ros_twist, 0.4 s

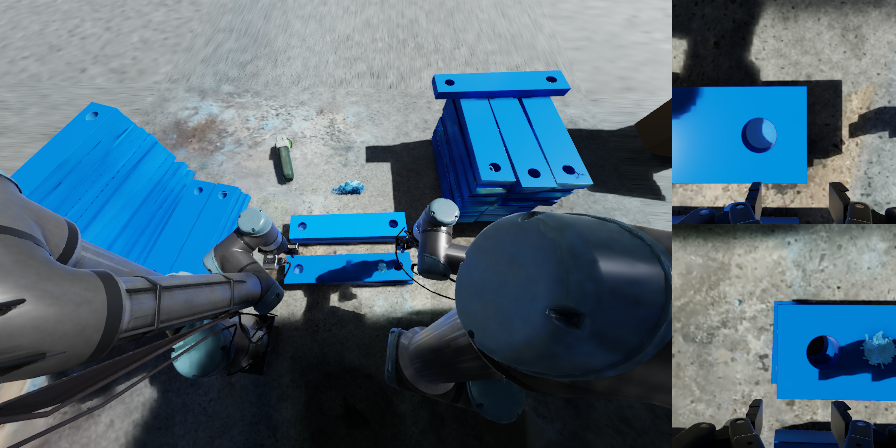R 356 -221 154, 0 1 -100, -13 99 1, 56. L 295 247 153, 0 0 -100, -13 99 0, 55. Camera 84 -10 968, 40 9 -91, 10 -99 -5

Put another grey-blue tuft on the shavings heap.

right_twist: {linear: {x: -0.014, y: -0.001, z: 0.001}, angular: {x: 0.00, y: 0.00, z: 0.00}}
right_gripper: {position: 0.056}
left_twist: {linear: {x: -0.015, y: -0.002, z: 0.001}, angular: {x: 0.00, y: 0.00, z: 0.00}}
left_gripper: {position: 0.056}
